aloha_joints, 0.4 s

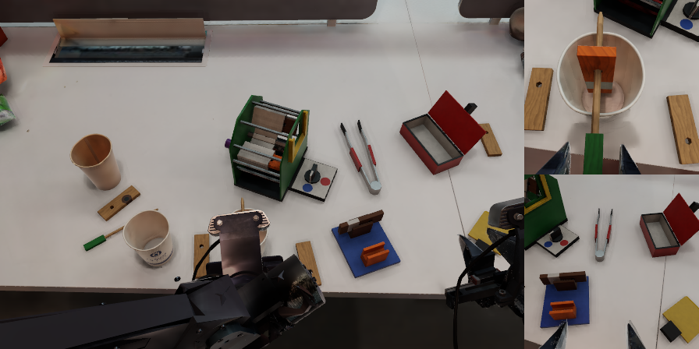R joints 15 37 39 -30 0 0, 260 -233 205, 84 22 -50, 26 -97 0, 34. L joints -60 91 60 -36 -42 -59, 267 61 101, 70 7 -71, 12 -99 1, 29. Camera 8 8 711, 57 5 -82, 4 -100 -4
[-1.048, 1.597, 1.044, -0.624, -0.737, -1.022, 0.33, 0.253, 0.643, 0.679, -0.531, 0.001, 0.000, 0.39]

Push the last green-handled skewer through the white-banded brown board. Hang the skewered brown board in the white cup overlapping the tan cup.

[-1.070, 1.576, 1.082, -0.700, -0.743, -1.040, 0.34, 0.346, 0.717, 0.714, -0.546, 0.113, 0.125, 0.40]
